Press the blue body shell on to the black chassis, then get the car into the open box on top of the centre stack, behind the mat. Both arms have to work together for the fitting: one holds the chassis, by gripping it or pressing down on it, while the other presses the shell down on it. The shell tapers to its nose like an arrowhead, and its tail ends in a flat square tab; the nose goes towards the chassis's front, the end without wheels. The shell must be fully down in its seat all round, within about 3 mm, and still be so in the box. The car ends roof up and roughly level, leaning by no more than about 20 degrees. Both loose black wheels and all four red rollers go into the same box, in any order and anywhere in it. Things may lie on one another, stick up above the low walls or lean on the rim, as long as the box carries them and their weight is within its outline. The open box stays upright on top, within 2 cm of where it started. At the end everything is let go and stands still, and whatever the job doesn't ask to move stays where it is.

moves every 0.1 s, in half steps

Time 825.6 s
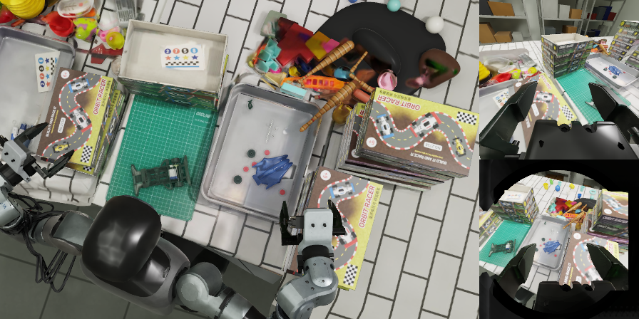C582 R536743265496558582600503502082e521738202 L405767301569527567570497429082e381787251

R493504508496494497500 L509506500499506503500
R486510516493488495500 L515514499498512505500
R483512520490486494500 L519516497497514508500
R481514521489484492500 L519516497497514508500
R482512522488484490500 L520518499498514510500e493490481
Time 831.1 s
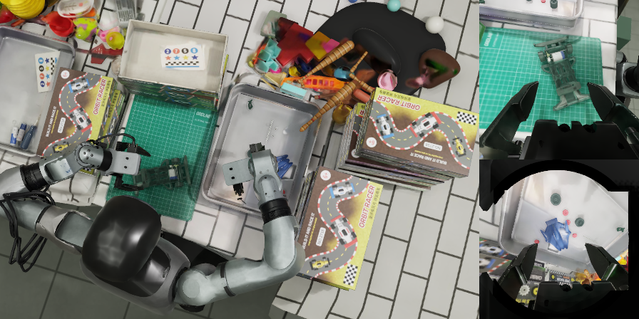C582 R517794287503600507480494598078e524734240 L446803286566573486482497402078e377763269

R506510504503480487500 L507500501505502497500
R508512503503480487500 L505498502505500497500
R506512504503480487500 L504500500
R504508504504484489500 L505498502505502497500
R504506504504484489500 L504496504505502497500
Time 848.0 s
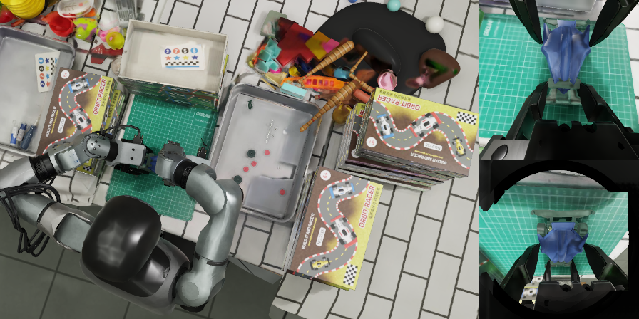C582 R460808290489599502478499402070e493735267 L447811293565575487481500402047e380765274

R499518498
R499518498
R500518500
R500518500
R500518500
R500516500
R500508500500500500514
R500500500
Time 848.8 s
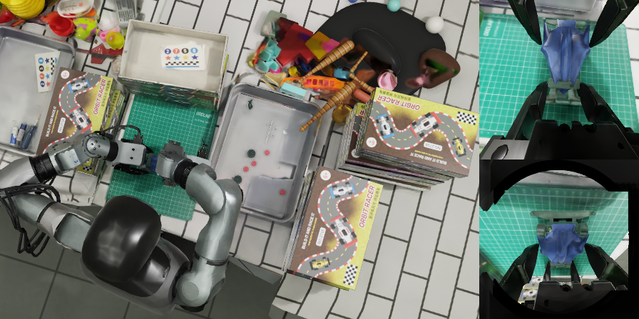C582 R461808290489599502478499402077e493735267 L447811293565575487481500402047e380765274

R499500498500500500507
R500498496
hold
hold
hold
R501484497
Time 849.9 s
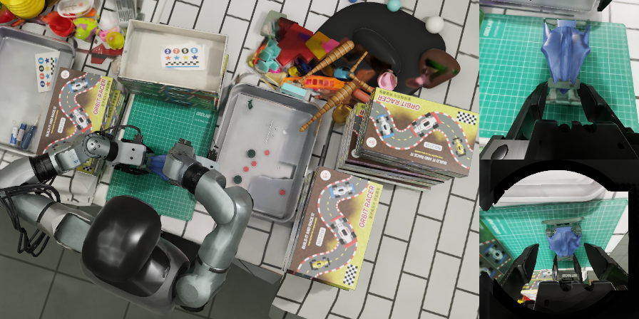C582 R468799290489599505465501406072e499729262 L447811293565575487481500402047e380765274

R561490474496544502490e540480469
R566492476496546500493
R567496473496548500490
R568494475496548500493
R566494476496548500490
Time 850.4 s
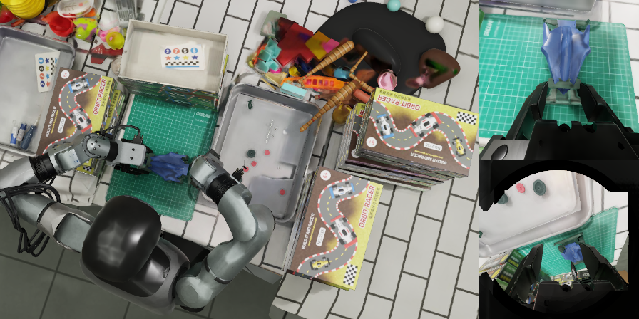C582 R483795286490599510434501425057e509725253 L447811293565575487481500402047e380765274

R564494477496546502493
R561498478497546499492
R555500479497546499495
R548502480496548500494
R546504481496548502500
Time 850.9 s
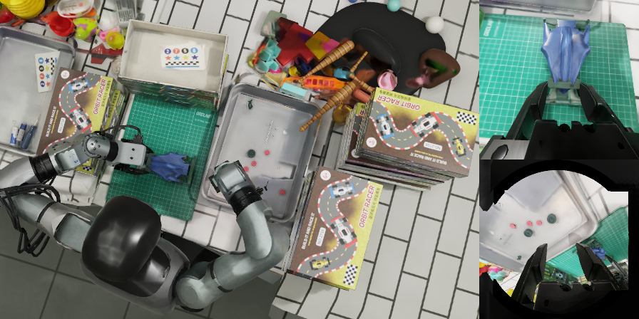C582 R496794283494599513412501453045e515725246 L447811293565575487481500402047e380765274

R544504485496550502495
R542506486498548501500
R537506488498548501495
R535508489501550502500
R533508490499550503500
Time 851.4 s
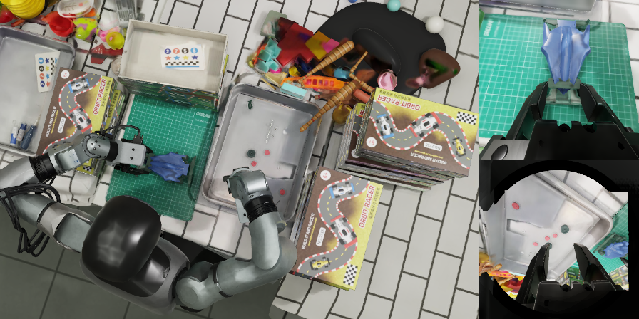C582 R506795281500599515401502487038e518725240 L447811293565575487481500402047e380765274

R533510490499550503500
R530510489498550501500
R531510491500550500500
R529512490501550502494
R526512489499548503494
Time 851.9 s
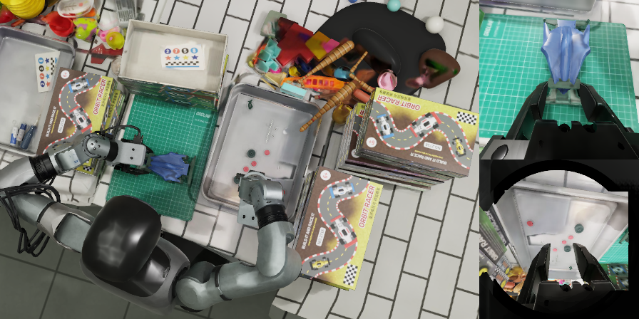C582 R513796279506599516403502524034e521726236 L447811293565575487481500402047e380765274

R528512488499550503495
R528512488498550501500e515518486
R529512490498550501500e516522483
R523510493501548502500
R524504499503546501495
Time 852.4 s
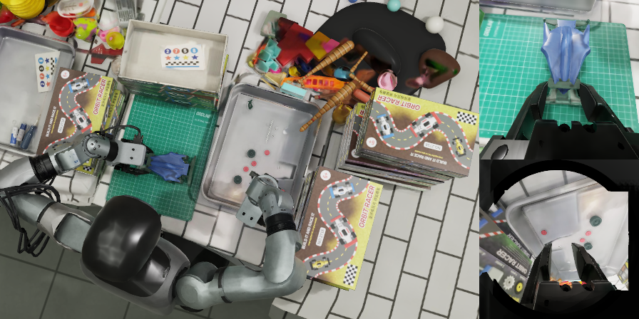C582 R520798277511598513418502557030e523730233 L447811293565575487481500402047e380765274

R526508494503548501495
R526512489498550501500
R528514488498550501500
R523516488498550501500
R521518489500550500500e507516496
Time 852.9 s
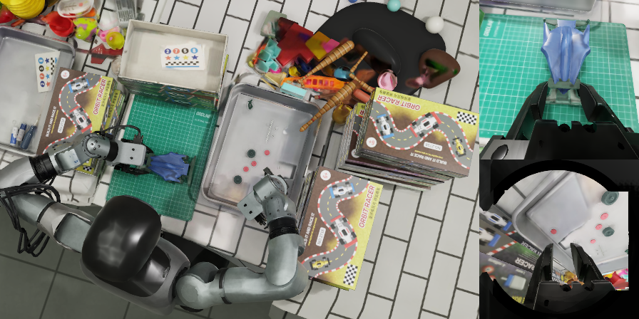C582 R527800276517598510443501582027e524731232 L447811293565575487481500402047e380765274

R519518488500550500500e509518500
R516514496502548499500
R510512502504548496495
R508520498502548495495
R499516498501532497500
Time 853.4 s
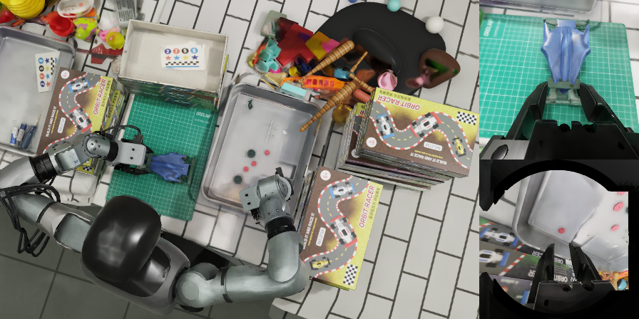C582 R531803275523597505476501597022e525733233 L447811293565575487481500402047e380765274

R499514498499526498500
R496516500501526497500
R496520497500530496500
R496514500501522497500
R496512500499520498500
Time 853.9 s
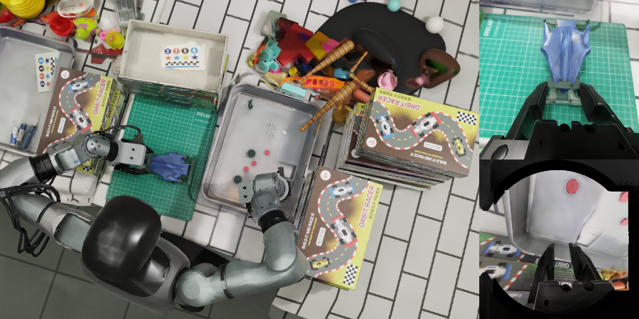C582 R531806275526597501494501600022e525734237 L447811293565575487481500402047e380765274

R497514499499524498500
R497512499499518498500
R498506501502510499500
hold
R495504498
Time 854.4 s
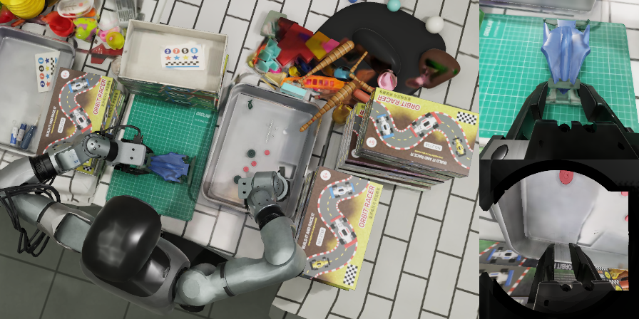C582 R531807275528596499503500600022e524735240 L447811293565575487481500402047e380765274

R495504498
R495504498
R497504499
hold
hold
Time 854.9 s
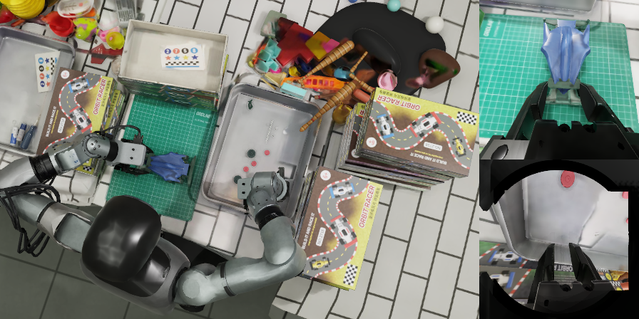C582 R530808275527596498503501600022e524735240 L447811293565575487481500402047e380765275

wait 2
L503484510
L508470521
L514440538504498498490
L522416547507496496490
L518398549511492499490
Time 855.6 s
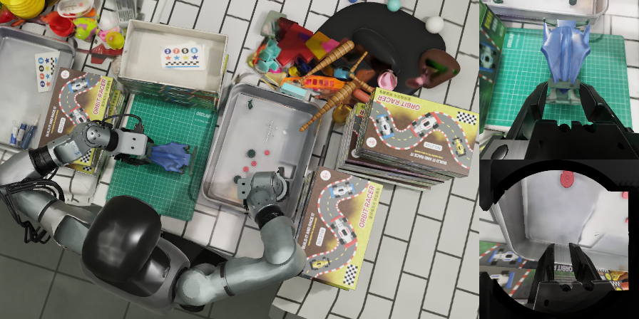C582 R530808275527596498503501600022e524735240 L449801299564576490482502402047e383762279

L514390551513488500490
L509388549513486500490
L508388552513486500490
L505390554511486499490
L500394558510486502490
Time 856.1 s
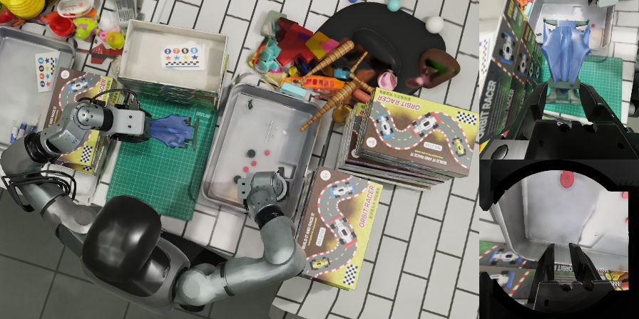C582 R530808275527596498503501600022e524735240 L452775310564577503489513401047e390754286

L498396564510484502490
L497398564511486504490
L495416579513486503490
L493434593514486502490
L493468580512490501490
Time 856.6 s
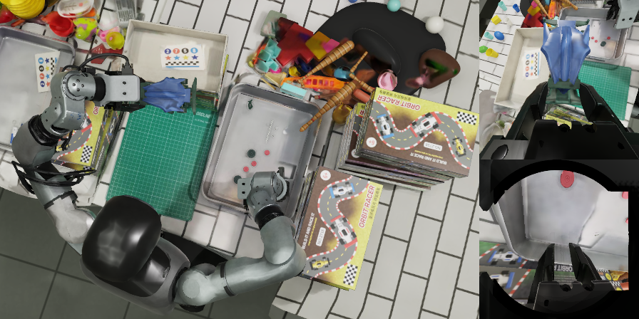C582 R530808275527596498503501600022e524735240 L452757325562577514498519402047e399745292

L495482561512494501490
L497490544509498500490
L502488539511502499490e509484500
L501486538512502496490e508484498
L505490529509502496490
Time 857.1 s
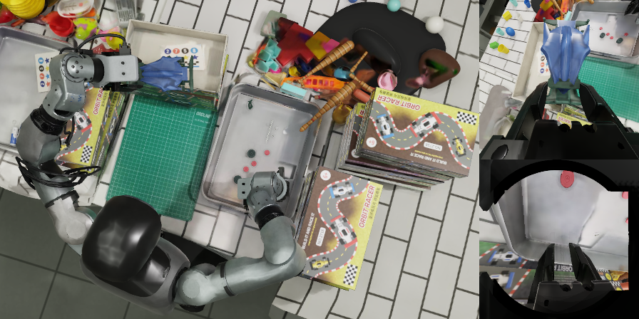C582 R530808275527596498503501600022e524735240 L450758335561577519502522402047e402743293

L507492528507502496490
L508490525510504497490
L506490526510504497490
L504488525510502497490
L504490525508502498490
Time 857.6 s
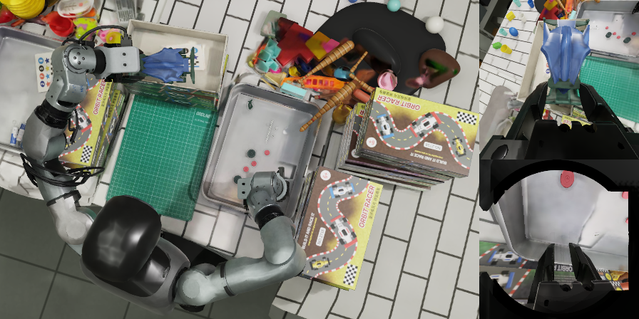C582 R530808275527596498503501600022e524735240 L451759340561577519502523403047e405743294

L505490522508502498490
L504490521510502497490
L504488516510502497490e505486497
L505486515510502497490e505484497
L509486509507504496490
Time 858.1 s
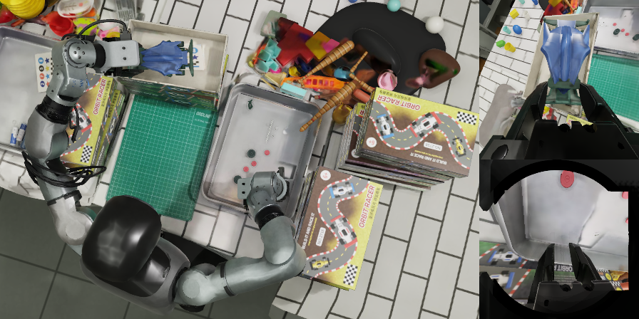C582 R530808275527596498503501600022e524735240 L450761344560577522503525403047e406743294

L509486509505504497490
L511482508507506496490
L511480508507504496490
L509480509510504497490
L509482509510504497490
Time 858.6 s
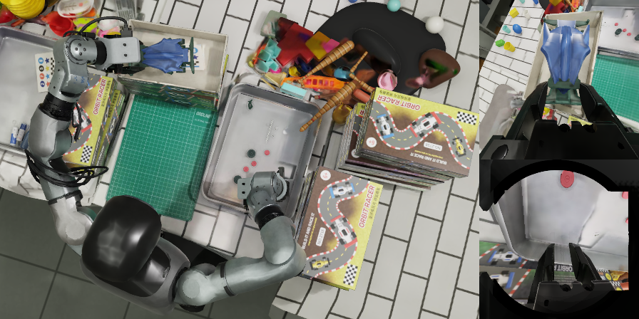C582 R530808275527596498503501600022e524735240 L450761345561576521503524403047e408743295

L507480510510504497490
L507482510508504498490
L507482510508504498490
L507482510508504498490
L507480510510502497490
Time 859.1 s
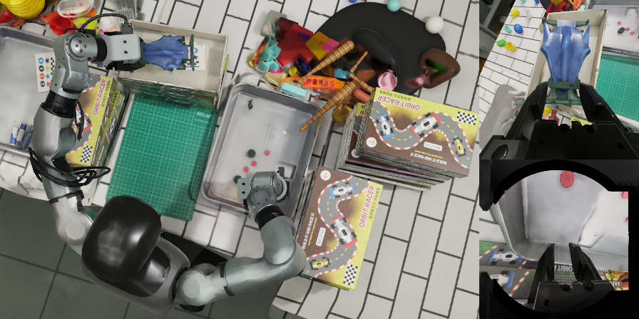C582 R530808275527596498503501600022e524735240 L450762347561576522503525403047e410743295

L509480509510504497490
L509480509510504497490
L506480508508504498490
L508480503508504498490
L507478501508504498490
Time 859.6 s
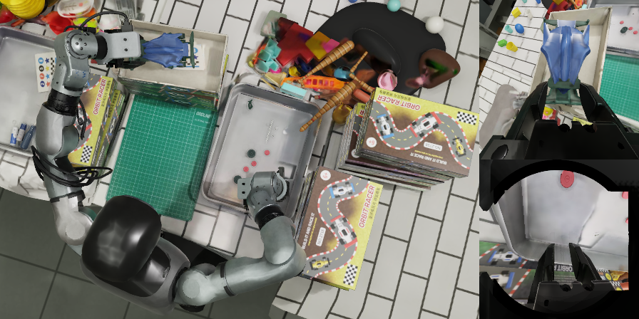C582 R530808275527596498503501600022e524735240 L450762349561576522504525403047e411743296

L507478501508504498490
L509478500508504498490
L509478500508504498490
L507484501506502499490
L503490501
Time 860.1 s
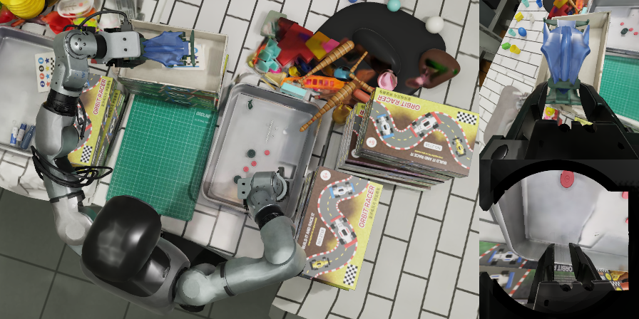C582 R530808275527596498503501600022e524735240 L451760349562575524503528404047e411742296

L503496501
hold
hold
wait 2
L501508506
L499520512500502500490
